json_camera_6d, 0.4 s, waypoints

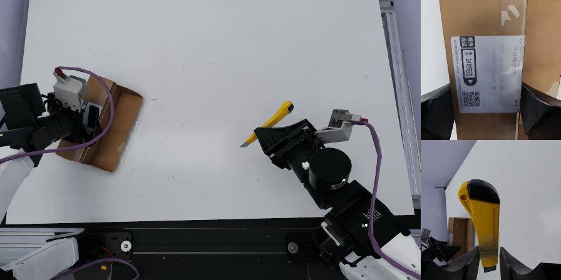R 116 -17 580, -33 -72 61, 61 34 72, 22. L -330 -43 721, 19 -37 91, 95 32 -6, 70. Camera 749, 0 -19 -98
{"right": {"position": [0.116, -0.017, 0.580], "rotation": [0.726, -0.604, -0.328, 0.605, 0.336, 0.722], "gripper": 0.022}, "left": {"position": [-0.330, -0.043, 0.721], "rotation": [0.267, -0.873, -0.408, 0.946, 0.319, -0.064], "gripper": 0.070}}

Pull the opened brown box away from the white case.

{"right": {"position": [0.173, -0.016, 0.588], "rotation": [0.841, -0.523, -0.143, 0.472, 0.577, 0.666], "gripper": 0.017}, "left": {"position": [-0.332, -0.044, 0.719], "rotation": [0.266, -0.874, -0.406, 0.946, 0.317, -0.063], "gripper": 0.062}}
